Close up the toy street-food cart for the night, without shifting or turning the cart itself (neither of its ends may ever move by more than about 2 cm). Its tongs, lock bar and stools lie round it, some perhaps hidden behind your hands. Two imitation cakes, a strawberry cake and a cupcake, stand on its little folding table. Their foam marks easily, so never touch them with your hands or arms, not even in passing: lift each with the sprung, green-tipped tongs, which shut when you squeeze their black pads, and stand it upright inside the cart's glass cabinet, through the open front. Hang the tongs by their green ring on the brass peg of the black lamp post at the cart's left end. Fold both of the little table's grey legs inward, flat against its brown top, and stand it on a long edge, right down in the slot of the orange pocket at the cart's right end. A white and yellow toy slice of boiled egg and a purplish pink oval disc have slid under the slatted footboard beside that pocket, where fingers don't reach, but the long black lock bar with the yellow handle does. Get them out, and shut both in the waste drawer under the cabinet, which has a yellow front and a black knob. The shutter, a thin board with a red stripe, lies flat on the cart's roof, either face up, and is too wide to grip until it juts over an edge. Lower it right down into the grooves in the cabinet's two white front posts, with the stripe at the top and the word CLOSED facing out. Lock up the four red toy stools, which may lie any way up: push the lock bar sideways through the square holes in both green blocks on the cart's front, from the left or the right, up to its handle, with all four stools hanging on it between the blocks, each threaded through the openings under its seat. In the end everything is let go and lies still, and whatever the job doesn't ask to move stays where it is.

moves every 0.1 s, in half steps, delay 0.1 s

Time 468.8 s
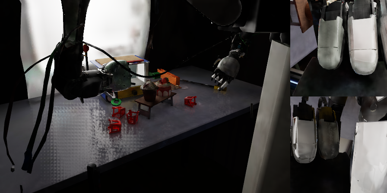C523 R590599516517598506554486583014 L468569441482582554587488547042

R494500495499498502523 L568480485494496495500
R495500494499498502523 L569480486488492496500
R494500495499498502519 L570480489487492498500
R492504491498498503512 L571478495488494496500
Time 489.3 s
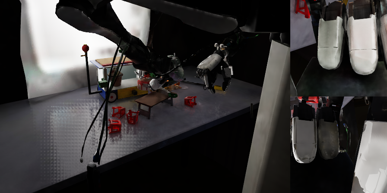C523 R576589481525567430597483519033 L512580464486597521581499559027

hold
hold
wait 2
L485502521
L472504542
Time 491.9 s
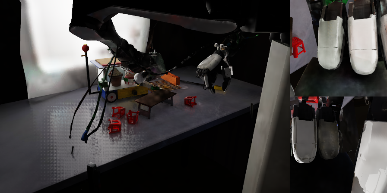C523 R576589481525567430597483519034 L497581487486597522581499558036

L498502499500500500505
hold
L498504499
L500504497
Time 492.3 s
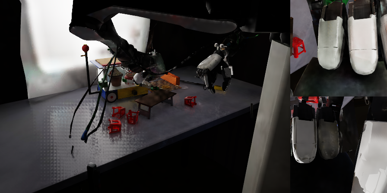C523 R576589481525567430597483519034 L497581487486597522581499558040

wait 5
R489502475492512491500 L498498486500508500500
R478504452485524484500 L497496473500518500500
R468502435483528483500 L494496464500518500500
R466502431480528483500 L493496462502514501500
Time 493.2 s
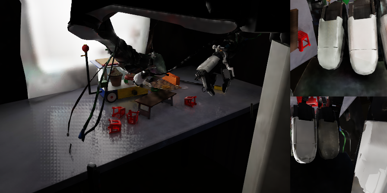C523 R574589475522560423597476510034 L498582484488597522586499552040

R467500434480528483500 L500496456499508502500
R467498436481528481500 L509496450
R467496436481528481500 L517494443
R467496436481528481500 L522494437
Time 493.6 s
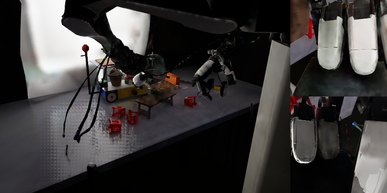C523 R568589463512546412593464494034 L499581476488596524588499547040

R468494439481528481500 L512488439500494493500
R467494441481528481500 L500482446499486487500
R467494444483528483500 L482476454500478480500
R469494445483528483500 L472470460501472476500
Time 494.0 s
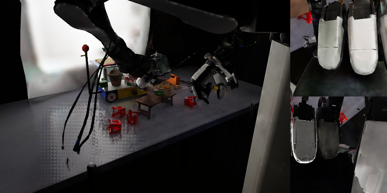C523 R562588452498533405584450481034 L502578467494597524585493552040

R466490448482528484500 L466466465502470474500
R467490451482528484500 L466464465502472474500
R465492457482530484500 L468464466503472472500
R464492458483530483500 L468462466505470474500
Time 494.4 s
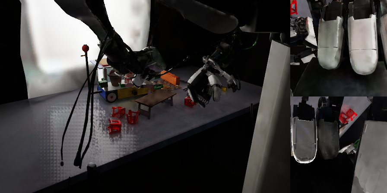C523 R555586442481522404573437472034 L497572461508596525570477567040

R463492463482532484500 L468462466503470475500
R464492464483532485500 L470462466503472475500
R464494471485532487500 L469462468505472474500
R466496475488528489500 L468464469505470474500
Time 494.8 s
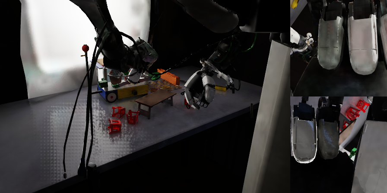C523 R548584436460512409556425465034 L491566455521593531549463579040

R467496478488530489500 L466468472503470475500
R464494481487532488500 L469468475502472474500
R466496485488532489500 L468472479505472474500
R464494488485534489500 L464474481505470474500
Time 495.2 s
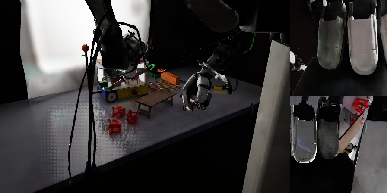C523 R541583433441508420541417461034 L486560451532587538524454585040

R466496492487532491500 L463482486503470475500
R466496495485534489500 L465486490503472475500
R468498499487534491500 L465490494503472472500
R470498500487534491500 L461494496501474471500
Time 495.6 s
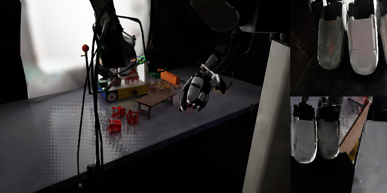C523 R534583433423506436524411462034 L479557449539579547497450587040

R470500503487534491500 L456498502501474471496
R471500506487534491500 L451502506500474473500
R476500509489534492500 L448508514502472474500
R477500511489534492500 L450512518503472472500
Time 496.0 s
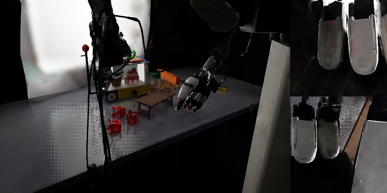C523 R529583435410507457509406466034 L471558448545570555471454584040

R481502513489534492500 L455518521502474470500
R481502516488536493500 L455522524502476470500
R484502515489536492500 L453522527501474471500
R488504516490534493500 L453522527500474470500
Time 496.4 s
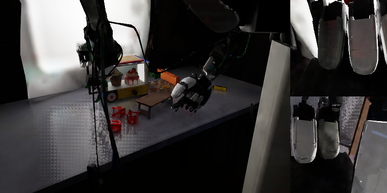C523 R525583438402510482495404474034 L461561451547560564446462575040

R490504517490536493500 L456520530502476470500
R493506520490536493500 L454520528502476470500
R497506520492534491500 L453522527502474470500
R499506522492534491500 L453522527502474470500
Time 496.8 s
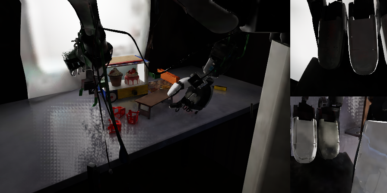C523 R523584443401514507485403484034 L452566455546550573427475563040

R502504521492534491500 L458520526503476472500
R504504515495528494500 L465516524502480477500
R503504512496522495500 L473512523501486481500
R502502507497512498500 L485506517501492488500
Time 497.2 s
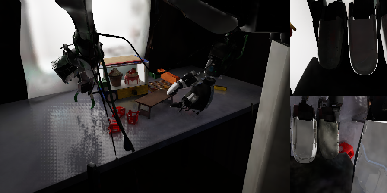C523 R524585448406520528477403493034 L443570459542542580414489550040

R502500504497510498500 L488504513502494491500
R502500507498512499500 L486504512503492490500
R502500507498510499500 L485506511503492490500
R502502504498508499500 L486504509502492491500
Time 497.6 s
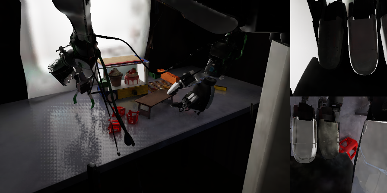C523 R525586449409522536475403497034 L441571461540539583411495545040

R502502507497510498500 L488504509502492491500
R502502507498510496500 L489504512502494491500
R501500508500510497500 L489504512500494493500
R499500504 L494500508
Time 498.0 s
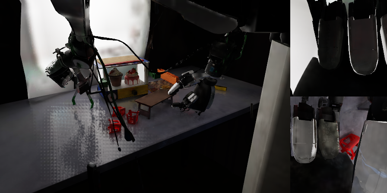C523 R526586450412525542473404500034 L438572462538537585409500541040

L498498506
L500498503
hold
hold
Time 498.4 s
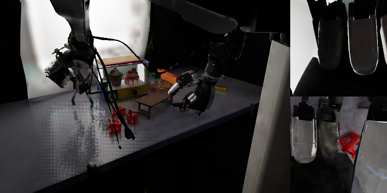C523 R526586451413525543472404500034 L437573462537536585408501539040

L500494510500492500500
L500490517499482502500
L503486527503478502500
L509486532504482501500
L515494531501490498500
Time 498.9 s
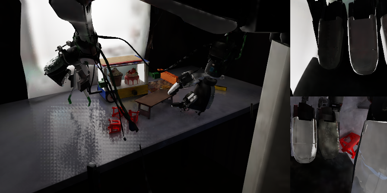C523 R525586451413525543472404500034 L435571464526538589404499528040

L515498531
L513500529
L511502525
L507500518
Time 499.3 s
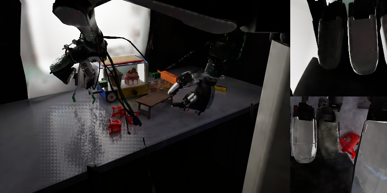C523 R525586451413525543472404500034 L438571469524538589403500526040

L505502516
L505502516
L502502514
L503504510
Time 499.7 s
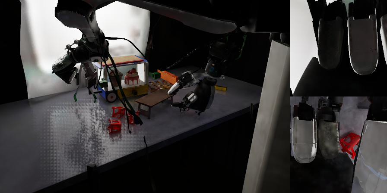C523 R525586451413525543472404500034 L439572471524538589403500525040

L502508504
L502506501502500501531
L500504500499500502531
L500502500499500502523
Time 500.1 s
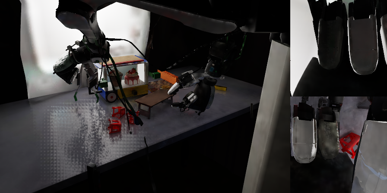C523 R525586451413525543473404500034 L439572472524537590403500525049

L500502500500500500513
L502502501500502500508
L500502500500502500506
L500502500500500500505
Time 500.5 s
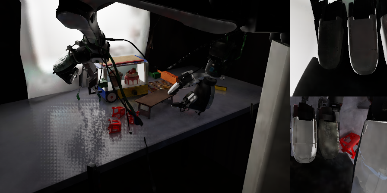C523 R525586451413525543472404500034 L439572472524537590403500525062

L501502498500500500505
hold
hold
hold
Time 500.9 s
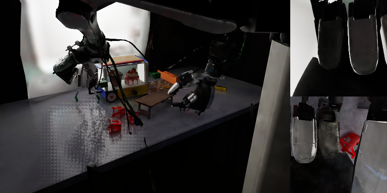C523 R525586451413525543472404500034 L439572472524537590403500526064

hold
hold
hold
hold
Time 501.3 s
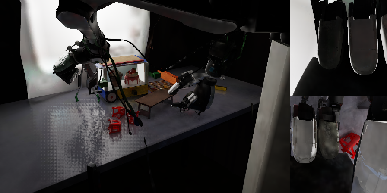C523 R525586451413525543472404500034 L439572472524537590403500526064

hold
hold
hold
hold
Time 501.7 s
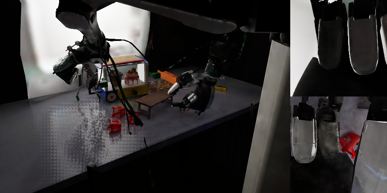C523 R525586451413525543472404500034 L439572472524537590403500526064

hold
hold
hold
hold
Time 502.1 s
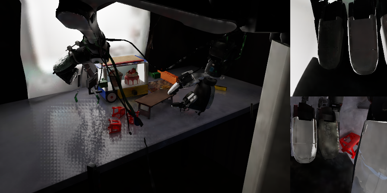C523 R525586451413525543472404500034 L439572472524537590403500526064

hold
hold
hold
hold
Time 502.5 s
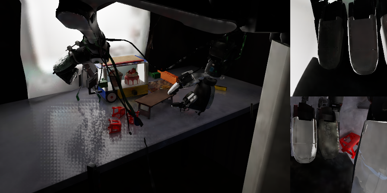C523 R525586451413525543473404500034 L439572472524537590403500526064

hold
hold
hold
hold
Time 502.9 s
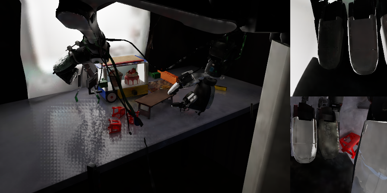C523 R525586451413525543473404500034 L439572472524537590403500526064

hold
hold
hold
hold
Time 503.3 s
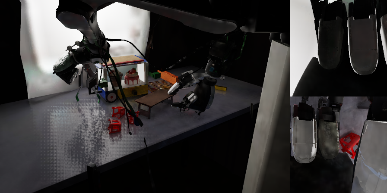C523 R525586451413525543473404500034 L439572472524537590403500526064

hold
hold
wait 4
R492502504493496510500 L496498485
R485506507486492519500 L491496471
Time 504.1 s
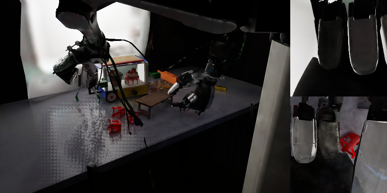C523 R525586450413524542474404501034 L439572472524537590403500526064

R481510516491496516500 L486494458
R483512523 L482492454
R487508515 L485494467
R485504507 L488494472
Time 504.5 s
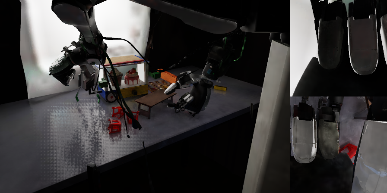C523 R522587453410519539481402504034 L437572466524537590403500526064

R482504504 L492496474
R481502506 L493496475
R485502507 L491496478
R488504506 L494496488
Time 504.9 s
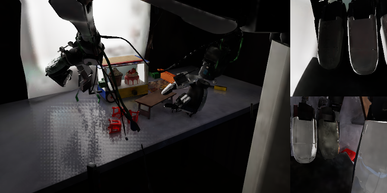C523 R519588454410519539481402505034 L436571462524537590403500526064

R485504507 L498498493
R484504508
R482502507
R489502505
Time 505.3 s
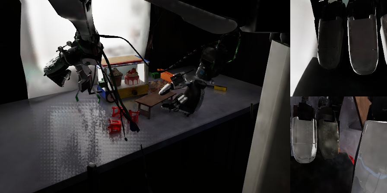C523 R517589455410519539481402505034 L435571461523537590403499525064

R494500501500500500464
R497500500498500499464
R499500502498500499478
hold
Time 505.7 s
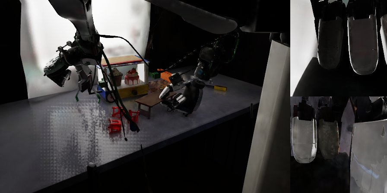C523 R515589455410520539481402505005 L435571461523537590403499525064

hold
hold
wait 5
R500474500
R500446500
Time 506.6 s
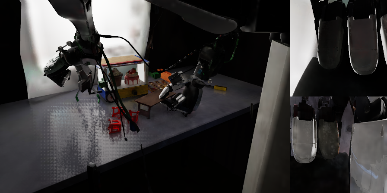C523 R515588455410520539480402506004 L435571461523537590403499525064

R504436505493506502500
R506442509488510503500
R510460510479518502500
R509470512470524503500
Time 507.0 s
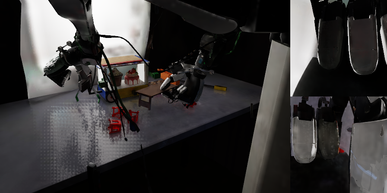C523 R516579456412523542480403512004 L435571461523537590403499525064

R508474509466526502500
R509474512466526502500
R511474513468526504500
R509474514468526504500
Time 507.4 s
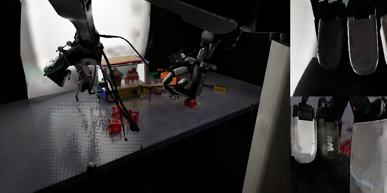C523 R518575458420533550485408536004 L435571461523537590403499525064

R511474513469526502500
R509474514468526504500
R509474514468526504500
R511476515468526504500
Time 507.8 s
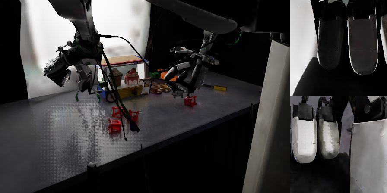C523 R521572460429545555493419558004 L435571461523537590403499525064

R509478514473524503500 L521496481505498496493
R508480513476522502500 L543490462510498493493
R507480510479518502500 L553490447510500493500
R506482509478516503500 L552488439512498494487
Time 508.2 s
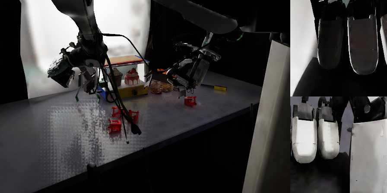C523 R522569462438555556503431572004 L441569458525530592403502525063

R506482509478518503500 L549488437511496495488
R507484510479520502500 L549490437508498496492
R508482513479520502500 L556490444509498494487
R506482512476518502500 L559492447509498494489
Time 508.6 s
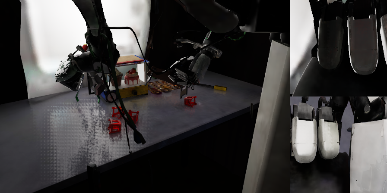C523 R524566463444563554513442580004 L451566448524519595403505524050

R505482511479518502500 L557492453509498494492
R506484512479520502500 L561496461508504496490
R506482512478520503500 L566494467508510496492
R507484510479518502500 L564496470505512496494
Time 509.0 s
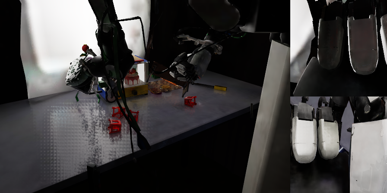C523 R525563465450570550523455586004 L463564441526509596404507526038

R509484512479518502500 L567500477505514496493
R506482512479518502500 L571498485507516498494
R508484513479518502500 L570500489507518498495
R508484513479518502500 L575502493506518495493
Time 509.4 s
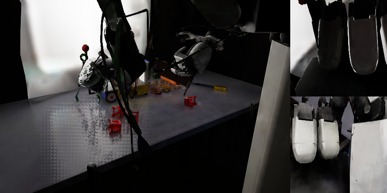C523 R527561466455577544533468589004 L476562438536503593407506536030

R508486513479518502500 L575502496506518495494
R508486513480518500500 L576500498506518495495
R508486513480520500500 L577500500506520495493
R506484512479518502500 L580500499509520494494
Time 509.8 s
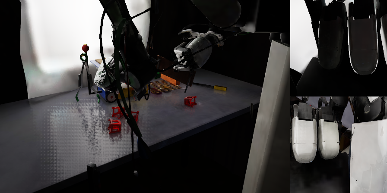C523 R528559468460583538543481588004 L489561438548498588413506548023

R507482510479518502500 L577500500509518494500
R507484510477518501500 L577502500508518493493
R507484510479518502500 L582500500508518493493
R507484510479518502500 L579498501508518493495
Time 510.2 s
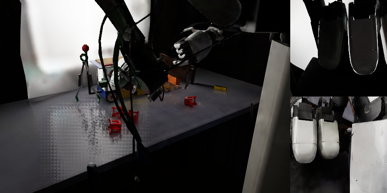C523 R529556469464588529554494584004 L504561438560492580420504560016

R507484510479518502500 L582498500509518492495
R508484509479518502500 L579498501508520493500
R508486509480516503500 L574498500508518493500
R505490506487510501500 L549500501505510494500
